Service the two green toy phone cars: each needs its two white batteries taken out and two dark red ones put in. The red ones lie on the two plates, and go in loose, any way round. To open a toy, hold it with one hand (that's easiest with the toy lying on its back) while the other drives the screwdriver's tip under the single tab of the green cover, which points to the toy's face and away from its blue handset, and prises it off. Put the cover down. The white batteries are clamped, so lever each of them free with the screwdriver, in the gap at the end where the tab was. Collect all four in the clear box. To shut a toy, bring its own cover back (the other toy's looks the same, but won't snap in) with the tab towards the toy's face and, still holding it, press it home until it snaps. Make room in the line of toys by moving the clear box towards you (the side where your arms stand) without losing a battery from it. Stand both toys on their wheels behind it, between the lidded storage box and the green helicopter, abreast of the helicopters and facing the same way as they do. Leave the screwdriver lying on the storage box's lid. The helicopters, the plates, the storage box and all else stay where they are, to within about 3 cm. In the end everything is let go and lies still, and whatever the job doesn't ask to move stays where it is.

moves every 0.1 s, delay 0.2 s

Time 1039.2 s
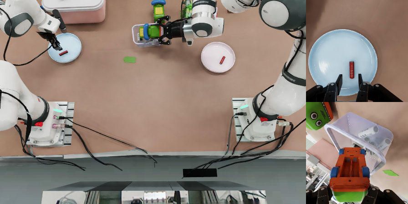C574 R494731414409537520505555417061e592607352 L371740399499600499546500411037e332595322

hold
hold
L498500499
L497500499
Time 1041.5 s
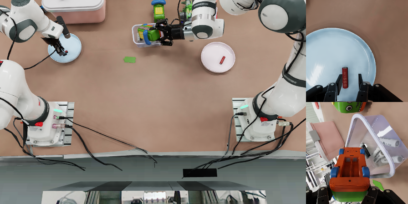C574 R494731410409538518527586457061e591606350 L373750396503600496546495411037e332597332

R505483499528491495490 L497507510504500503500
R506476500528491495490 L498508510504500502500
R506470500528491494490 L499508510504499502500
R506471497525491494490 L501508510503499501500
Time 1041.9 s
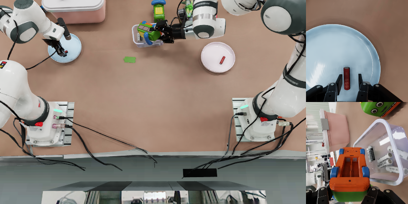C574 R495728410409537519535593486061e591604347 L371754397501600497546497411037e332598336

R507475493522491493490 L502507509503499500500
R506487486520488492490 L504504510
R506497480520486491490 L505502509503500499500
R506505474523483488490 L505501508
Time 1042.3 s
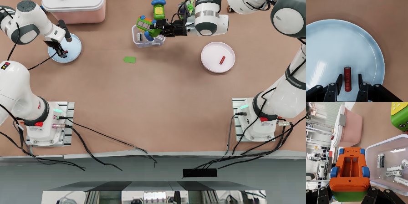C574 R495720409409536519539591513061e595601343 L370757397499600498546498411037e333599339

R506511469526480486490 L505501507
R506512465528477485490 L505501506502499498464
R506511464530476485490 L505501506502499498464
R506509464531476485490 L504500505501499498465
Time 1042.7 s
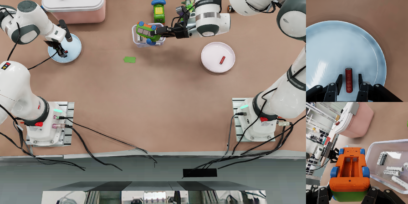C574 R496722401410541512542581541061e596599340 L370757398498600498545499411036e334599339

R500500500500500500490 L500500500500500500482
R500500500500500500490 L500500500500500500487
R502500507498502501490 L500500500500500500487
R502502506 L500500500500500500487
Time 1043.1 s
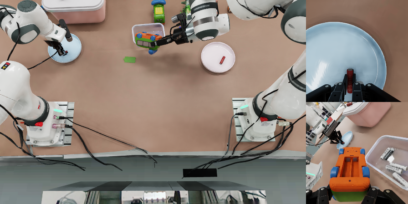C574 R496724393412548506540567563061e596598337 L370756398498600499545500411013e333599339

R501502504
R501502504
R501503501504498498490
R502504497507495497490
R503506491512491494490
